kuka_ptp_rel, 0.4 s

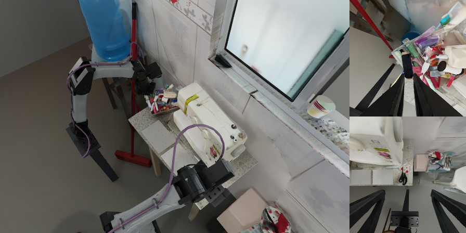R joints -11 74 90 -78 -7 -9, 278 -334 302, 47 2 -88, 0 -100 -3, 87. L joints -10 110 84 -55 -9 -46, 394 259 98, 18 12 -98, 61 -79 1, 16. Camera 42 -423 1096, 32 41 -85, 78 -62 0

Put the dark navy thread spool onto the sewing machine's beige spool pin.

R: PTP_REL {A1 4.60, A2 0.22, A3 2.18, A4 -0.88, A5 -0.29, A6 3.98}
R: GRIP(83.4)
L: PTP_REL {A1 -3.74, A2 -7.72, A3 -2.24, A4 1.56, A5 1.59, A6 2.07}
L: GRIP(12.3)
